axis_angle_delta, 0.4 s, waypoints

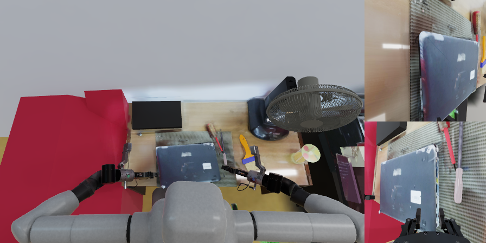R 256 -216 74, 39 68 -61, 9 -69 -72, 32. L 222 169 64, 8 -69 -72, 8 -71 70, 31. Camera 50 43 1223, 38 -3 -92, -2 -100 2

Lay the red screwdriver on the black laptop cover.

right position: 0.2 -0.4 1.4; rotation: -0.63 -0.78 -0.04 1.0; gripper: 3.1
left position: 0.1 0.4 1.2; rotation: -0.48 -0.87 0.16 0.9; gripper: 3.0
